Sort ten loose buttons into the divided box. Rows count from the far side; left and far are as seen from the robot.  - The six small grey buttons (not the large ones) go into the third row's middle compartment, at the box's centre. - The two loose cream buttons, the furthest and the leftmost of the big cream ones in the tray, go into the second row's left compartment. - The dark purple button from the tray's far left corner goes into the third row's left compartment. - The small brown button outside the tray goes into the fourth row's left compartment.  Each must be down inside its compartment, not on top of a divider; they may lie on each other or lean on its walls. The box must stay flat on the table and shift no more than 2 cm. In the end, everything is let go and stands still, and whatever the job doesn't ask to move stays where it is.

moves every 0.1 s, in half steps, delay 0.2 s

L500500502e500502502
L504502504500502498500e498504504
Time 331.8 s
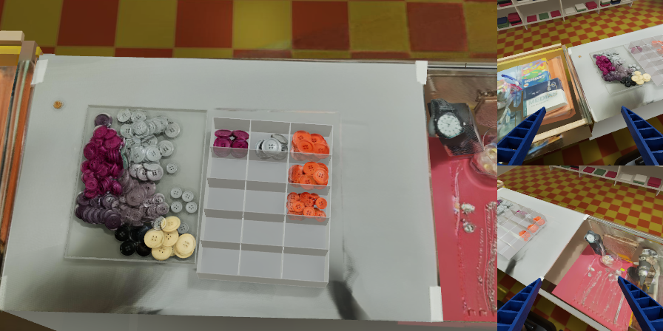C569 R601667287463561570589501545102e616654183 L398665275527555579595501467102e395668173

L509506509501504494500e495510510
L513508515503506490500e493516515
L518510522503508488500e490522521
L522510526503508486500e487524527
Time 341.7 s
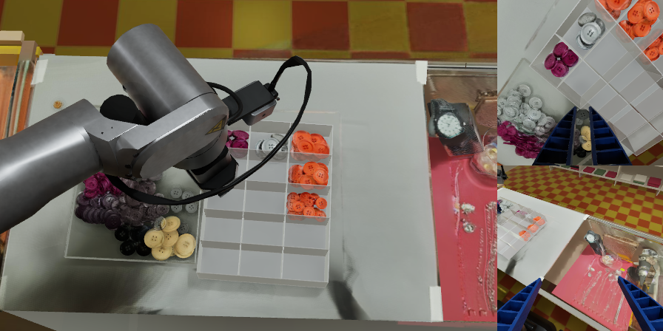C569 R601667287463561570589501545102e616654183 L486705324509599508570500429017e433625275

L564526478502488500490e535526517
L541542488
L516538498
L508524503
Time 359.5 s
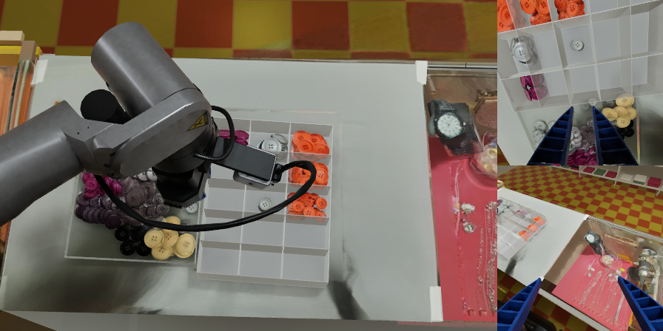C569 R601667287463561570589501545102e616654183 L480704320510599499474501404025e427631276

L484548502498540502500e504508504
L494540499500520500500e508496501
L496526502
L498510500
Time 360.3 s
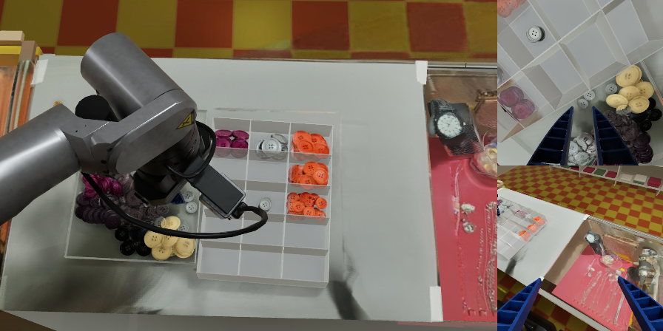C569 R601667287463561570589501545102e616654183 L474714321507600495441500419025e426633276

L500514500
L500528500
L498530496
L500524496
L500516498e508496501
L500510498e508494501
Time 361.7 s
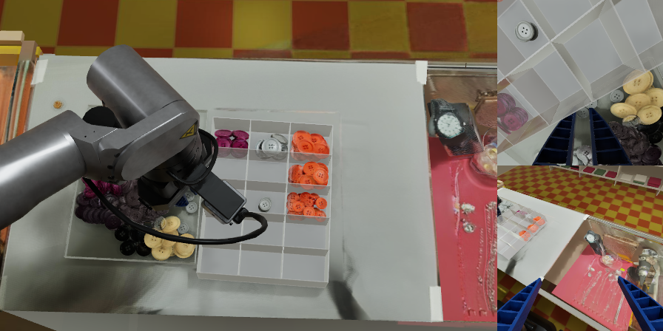C569 R601667287463561570589501545102e616654183 L475720321507600495441501419017e427634277

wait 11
L498488498
L498474498
L502450502500474500490
L506434505502448498490
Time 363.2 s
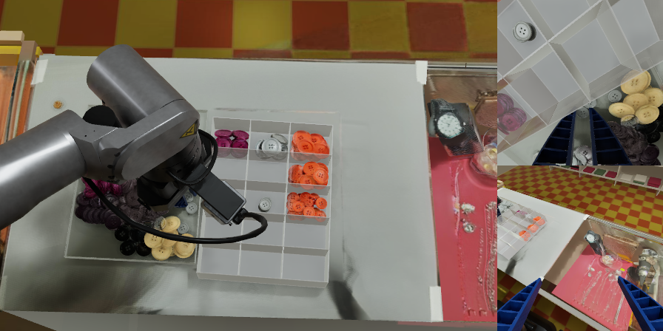C569 R601667287463561570589501545102e616654183 L474719320507600494441499419017e427633277

L512438503502440496490
L518450498502438496490
L528466497502438498490
L537476495502438498490
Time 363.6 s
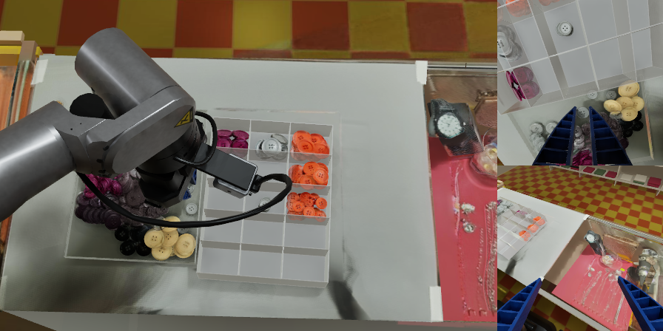C569 R601667287463561570589501545102e616654183 L476708321510600498475500403017e427628274

L539488494500438498490e512494501
L541492494500438498490e510500503
L543496492500438496490
L545496492502438496490
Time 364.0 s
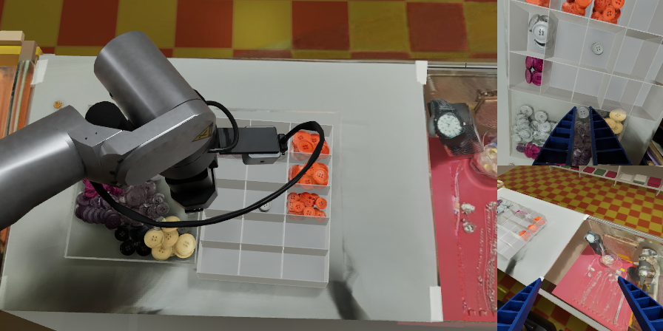C569 R601667287463561570589501545102e616654183 L483704320510599503524501403017e430624273

L547496494502438498490
L551496493502438498490e533502509
L559508492502450498490e539516518
L567520488500464498490
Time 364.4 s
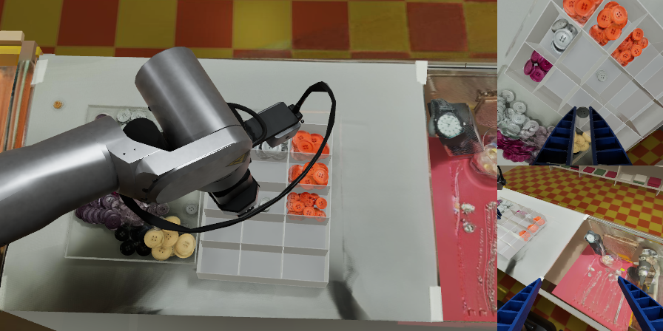C569 R601667287463561570589501545102e616654183 L492704319509599509567501426017e435622274

L549534497498482498490
L526540504
L506536505
L504524502e499528512
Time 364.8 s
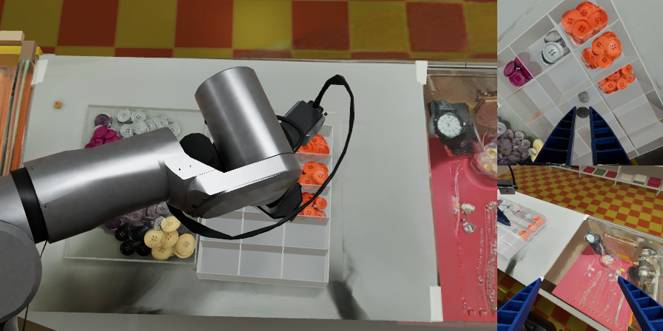C569 R601667287463561570589501545102e616654183 L502710317508599511581500442017e443625277

L502510502e495522510
L504502498
L504496500
L502496500
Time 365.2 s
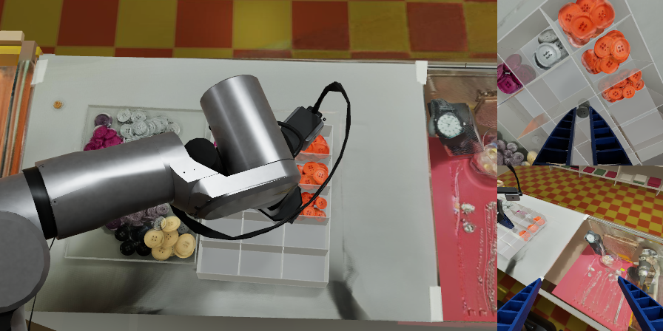C569 R601667287463561570589501545102e616654183 L503714318508599511582500442017e443629279

hold
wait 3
L500498500500500500514
L500500500500500500508
L500500500502500500505
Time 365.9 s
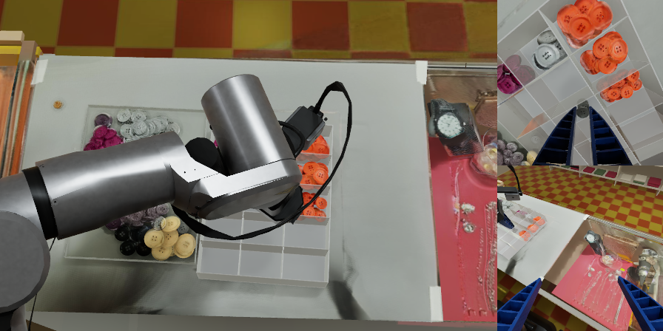C569 R601667287463561570589501545102e616654183 L503714318508599511582500442018e443629279

hold
hold
hold
hold
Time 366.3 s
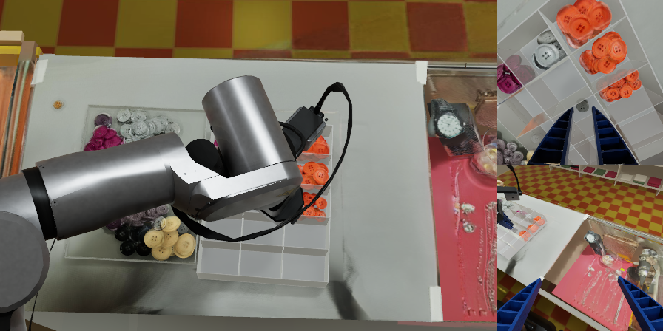C569 R601667287463561570589501545102e616654183 L503714318508599511582500442025e443629279

L498488500
L498474498
L478454494498514502500
L458442494498528502500
L440462498500544502500
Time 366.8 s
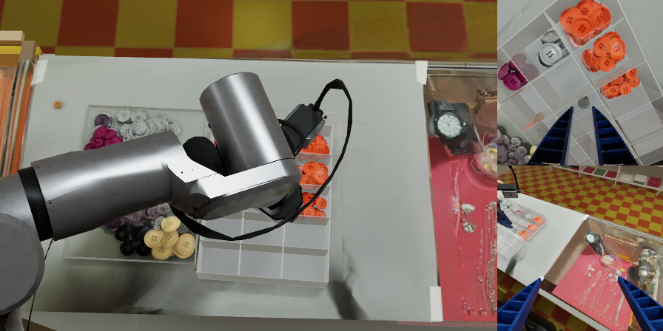C569 R601667287463561570589501545102e616654183 L502710317508599511580500440025e441628278

L432486498498558502500
L428500497496560504500
L432500498498560502500
L436514496498558502500
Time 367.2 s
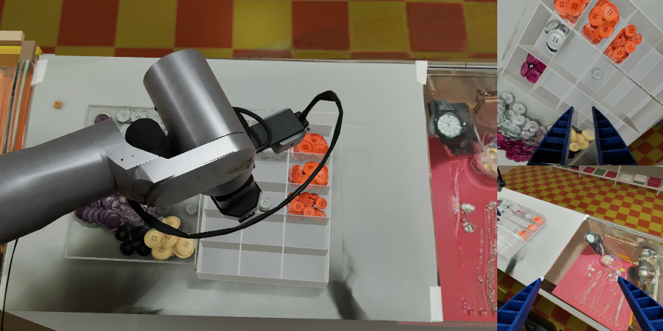C569 R601667287463561570589501545102e616654183 L489704317509599507553501415025e431627275

L436528498498554504500
L462542498498538502500
L484546498498522502500
L498536496498512500500e508498503
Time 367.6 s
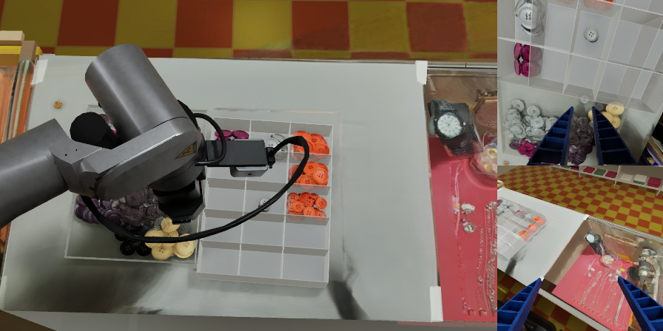C569 R601667287463561570589501545102e616654183 L477708317509600502514501401025e422630274

L502526496e510488499
L498510500
L500504498
hold
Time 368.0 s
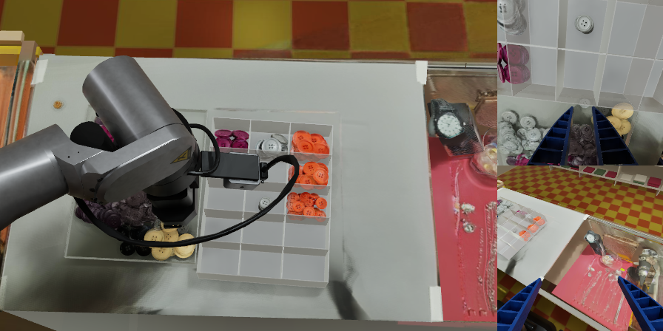C569 R601667287463561570589501545102e616654183 L476714317509600501507500400025e422631274

hold
L502514496
L503526492
L501530494
L502526496
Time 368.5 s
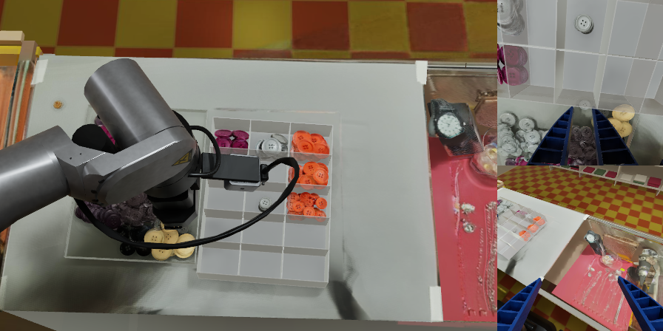C569 R601667287463561570589501545102e616654183 L476715317509600501506500400025e422631274

L502518498
L500510498
L500504500500500502484
L500504500500500502484
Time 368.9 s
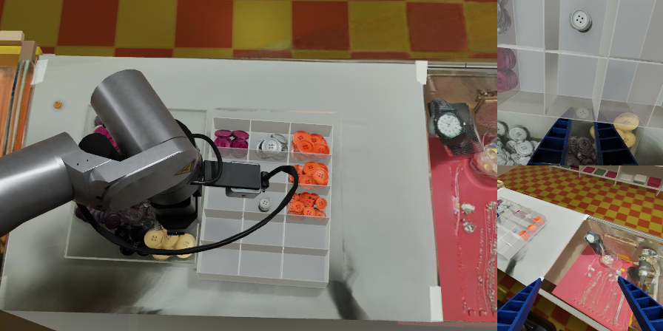C569 R601667287463561570589501545102e616654183 L476720316509600501506500400025e422633275

L500504498500500500492
L498504498500498500493
L498504498500498500493
L498504498498500500493
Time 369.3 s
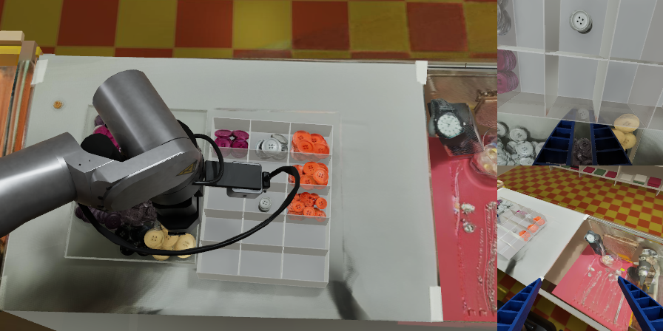C569 R601667287463561570589501545102e616654183 L476720316509600501506501400016e423633275

L498504498
L498504498
L498504498
L498504498
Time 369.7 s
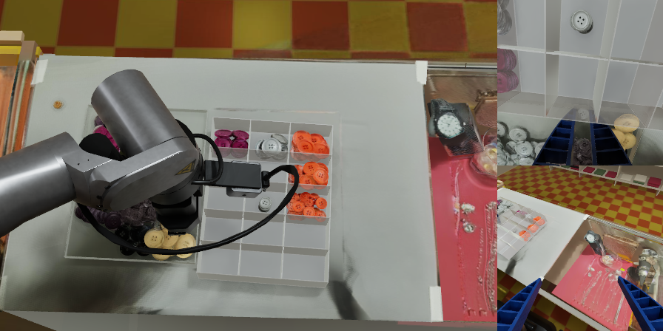C569 R601667287463561570589501545102e616654183 L476720316509600501507500400016e422633275

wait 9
L498488498
L498472498
L506440503502474500490
L514416505504450498490
L538428504504440496490
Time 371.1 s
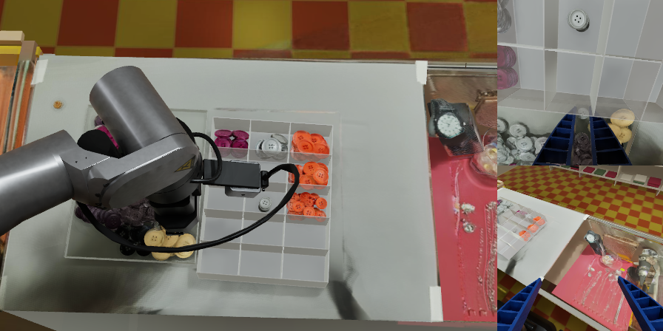C569 R601667287463561570589501545102e616654183 L476716316508600500511499401016e423631274

L558452503505436494490
L574478501504436496490
L578490503504434496490
L584506502502446496490
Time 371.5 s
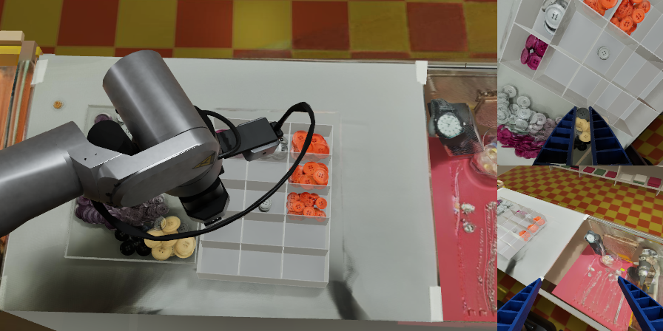C569 R601667287463561570589501545102e616654183 L484705316509599506555500416016e428625273

L584516504502458498490e568516523
L558532503500480500490e546532524
L534544503
L514538505
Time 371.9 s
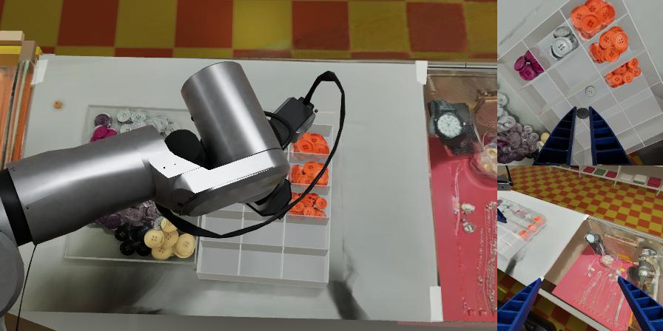C569 R601667287463561570589501545102e616654183 L500707317507599511581501441016e440624276

L506526503
L502512502
hold
hold
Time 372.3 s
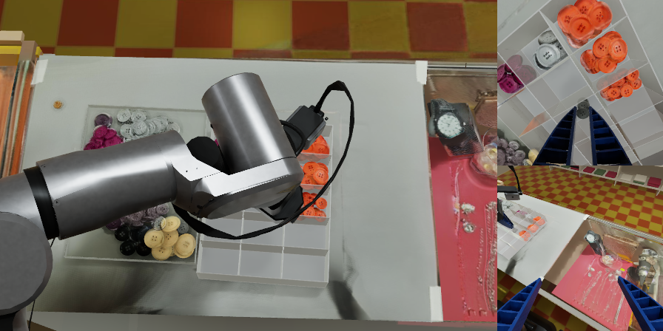C569 R601667287463561570589501545102e616654183 L503714318508599511581500442016e444629278

hold
L502498500502500498514
L502498500502500498508
L500498500500500500505
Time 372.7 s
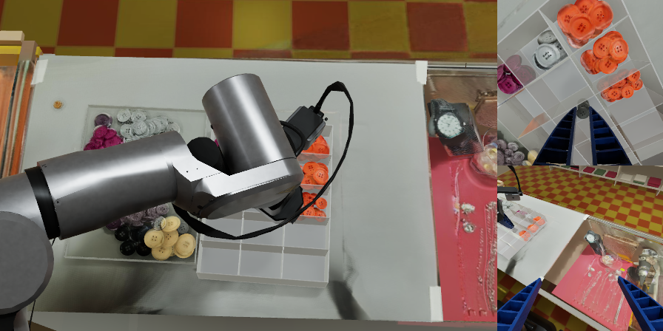C569 R601667287463561570589501545102e616654183 L503714318508599511581500442018e444629279

hold
hold
hold
hold
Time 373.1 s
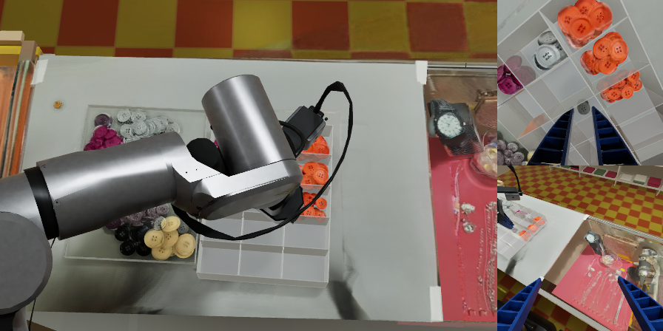C569 R601667287463561570589501545102e616654183 L503714318508599511581500442025e443628278

L498484498
L496468496
L473452493496518500500
L449446491490536499500
L436466494486550497513
L438490494482562496513
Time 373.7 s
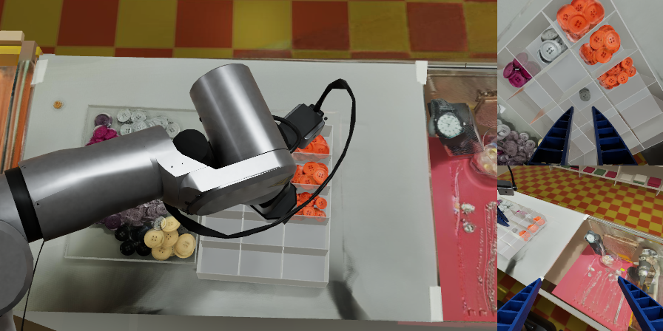C569 R601667287463561570589501545102e616654183 L499707316508599508575499433025e440627277

L440502494480564496508
L444502495480564496500
L444502497482564496500
L446502495482564498500e528482499
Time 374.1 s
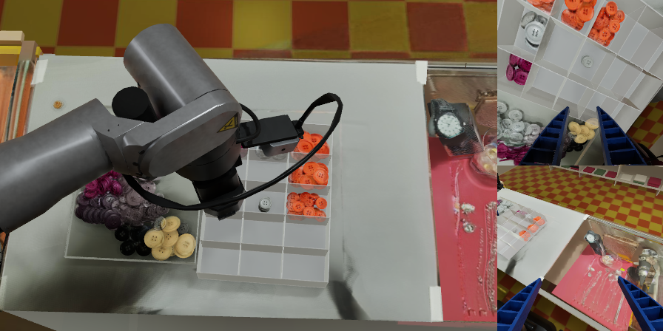C569 R601667287463561570589501545102e616654183 L486704315510599491536488407037e433630277

L440508494482564500500
L432512498484564500500
L446530495488548503500
L462544494492534503500
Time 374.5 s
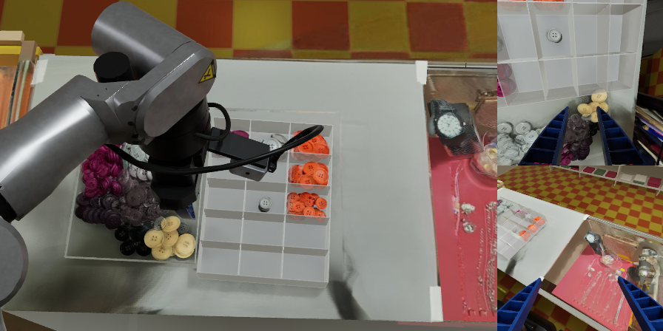C569 R601667287463561570589501545102e616654183 L476705313504596473485474405037e438628278

L485540493494518501500
L492530495
L498516498
L496508498e488512503
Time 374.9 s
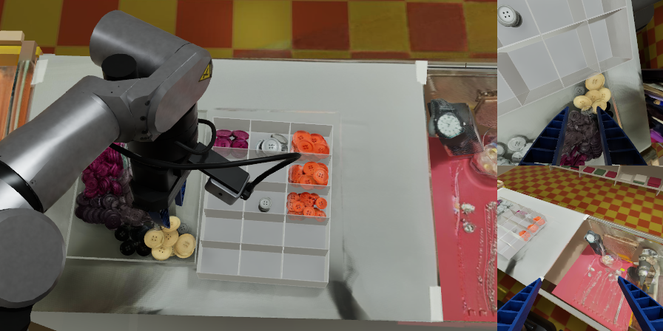C569 R601667287463561570589501545102e616654183 L470712312497595468465469411037e442630279

Le488510503
hold
hold
hold
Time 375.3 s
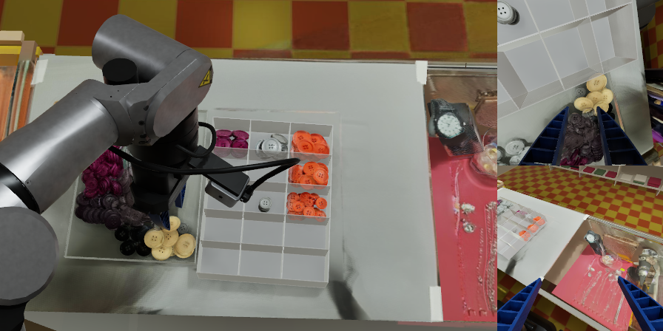C569 R601667287463561570589501545102e616654183 L469713312497595468466469411037e440631279

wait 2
L498512496
L499524492
L499526492
L497522494e478522504
L498514496e478524504
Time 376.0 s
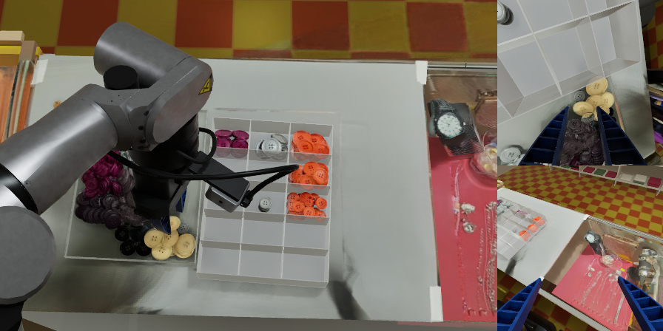C569 R601667287463561570589501545102e616654183 L469716310497595468465469411037e439632279

L505508494
L502504496500500498482
L500504498500500500482
L500502500500500500490
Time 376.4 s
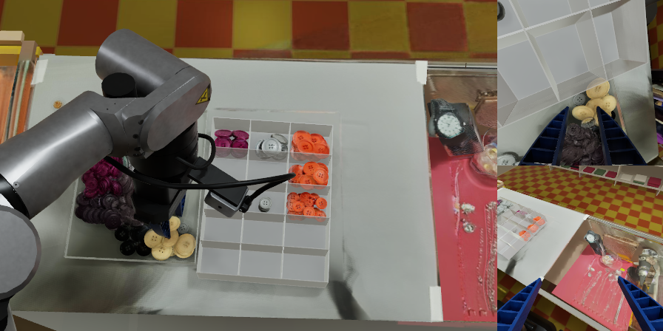C569 R601667287463561570589501545102e616654183 L469718310497595468466469411034e437635280

L500502502500500500492
L500502502500500500492
L500502500500500500492
hold
